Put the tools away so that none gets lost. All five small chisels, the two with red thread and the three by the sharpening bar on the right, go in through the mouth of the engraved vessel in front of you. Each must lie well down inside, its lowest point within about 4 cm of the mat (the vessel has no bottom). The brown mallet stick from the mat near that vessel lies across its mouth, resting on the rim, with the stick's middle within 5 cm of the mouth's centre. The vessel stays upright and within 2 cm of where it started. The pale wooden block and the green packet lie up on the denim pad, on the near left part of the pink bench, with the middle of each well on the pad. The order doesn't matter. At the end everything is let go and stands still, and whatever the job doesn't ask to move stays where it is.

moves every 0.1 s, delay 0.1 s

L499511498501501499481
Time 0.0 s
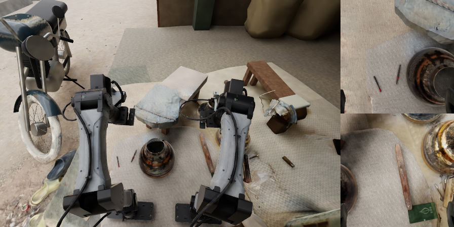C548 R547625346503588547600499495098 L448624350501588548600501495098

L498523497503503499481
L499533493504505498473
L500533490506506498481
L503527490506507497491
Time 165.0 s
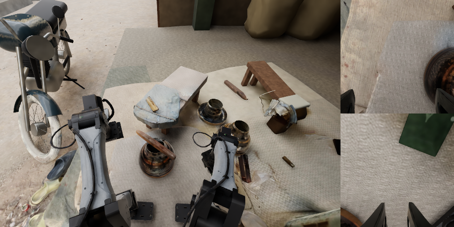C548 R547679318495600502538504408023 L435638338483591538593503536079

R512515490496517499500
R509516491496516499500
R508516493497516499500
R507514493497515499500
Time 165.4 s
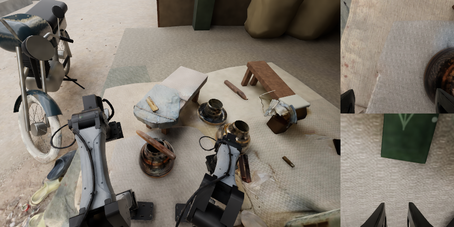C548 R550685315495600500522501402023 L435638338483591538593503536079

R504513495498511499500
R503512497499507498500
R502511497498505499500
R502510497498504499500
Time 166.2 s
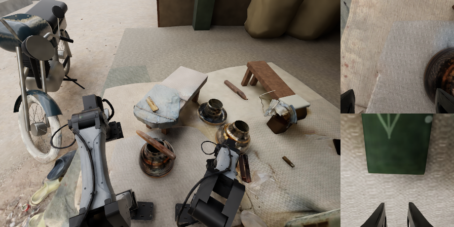C548 R551692314494600499513500401023 L435638338483591538593503536079

R499501500500500500500
hold
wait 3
R501503501500502499500
R504506503500504499500
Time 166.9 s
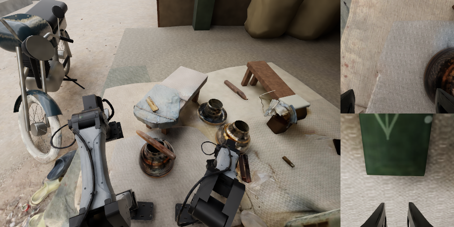C548 R551693314494600500513500401023 L435638338483591538593503536079

R503509501499504500500
R501511499498503500500
R500512498
R501513498
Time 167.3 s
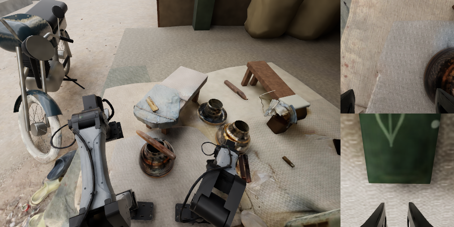C548 R551696315495600500511501401023 L435638338483591538593503536079

R500513498
R500513498
R500509497
R499506496
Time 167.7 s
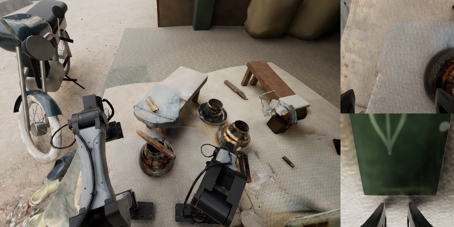C548 R551700315494600500511500401023 L435638338483591538593503536079

R507501500
R514498503500501499500
R520498503
R526498503500499497500
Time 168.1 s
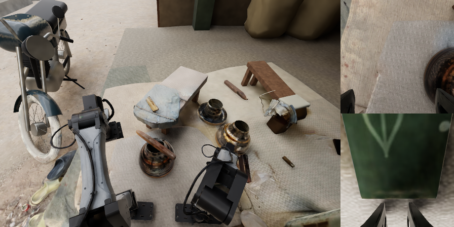C548 R552701316492600500508501400023 L435638338483591538593503536079

R528499503499498496500
R526499502499498496500
R521498501499498496500
R519498501499498496500
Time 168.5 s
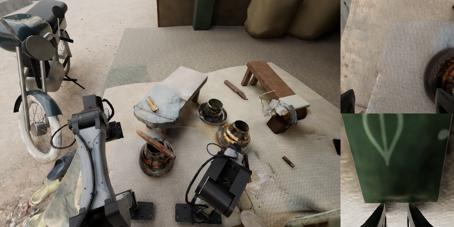C548 R558701316492600501508501400023 L435638338483591538593503536079

R519498501499498496500
R518498501499498496500
R517497501499498496500
R517497502499498496500
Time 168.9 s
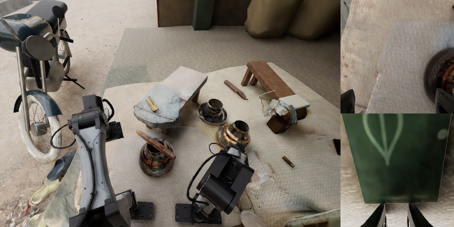C548 R561701316493600501508502400023 L435638338483591538593503536079

R512498501499499497500
R507499499499499498500
R505500499
R505500499
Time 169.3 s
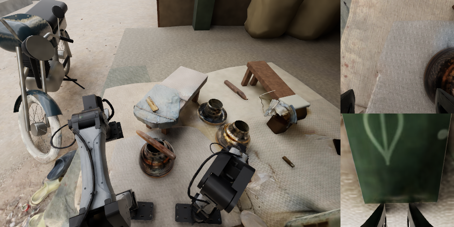C548 R562701316493600501509501400023 L435638338483591538593503536079

R505500499
R505500499
R505500499
R504500499
R504500499
R504499499
R504499499
R504485503501500497500
R504471508503500494500
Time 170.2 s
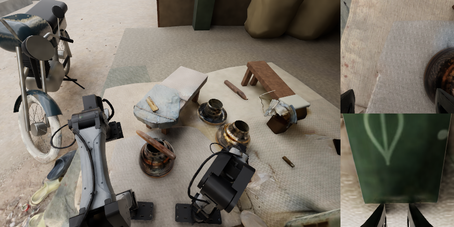C548 R562701316494600500510501400023 L435638338483591538593503536079

R510469511504500490500
R517473513506500486500
R517483506503501485500
R517488500500501484500
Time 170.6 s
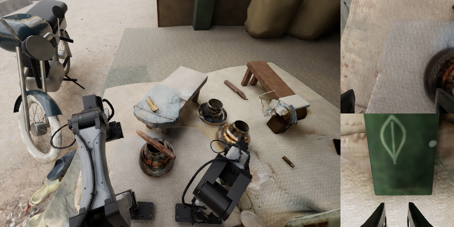C548 R566695317504600503510502401023 L435638338483591538593503536079

R521489500500500481513
R523490498500499479513
R525490497500499478521
R527490497500500477515
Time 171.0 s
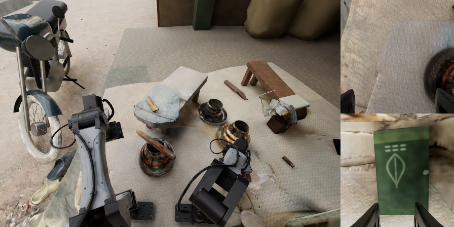C548 R574692318526596505510503401043 L435638338483591538593503536079

R527490498499499477521
R526491498499499477515
R516493497498499484507
R512493496498499485514
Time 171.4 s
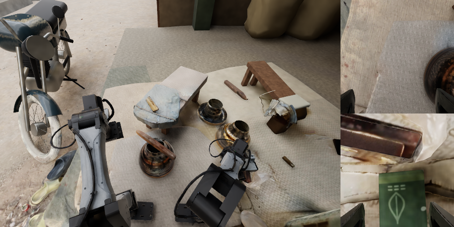C548 R584690319547588507510502401064 L435638338483591538593503536079

R513493499499499484514
R510493499499499487507
R503500497498499493500
R499504498498499496500
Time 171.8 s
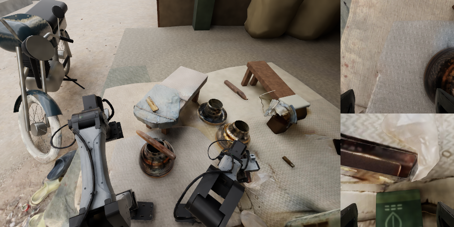C548 R588690318558581506510500401078 L435638338483591538593503536079

R497506499
R497508500
R496510500
R496510500498498500500
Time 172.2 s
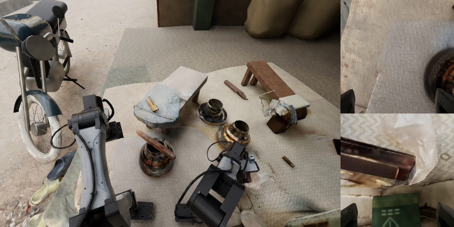C548 R588692318560580506510500400078 L435638338483591538593503536079

R496508500
R496505500499499500500
R497503500500500501500
R497502501
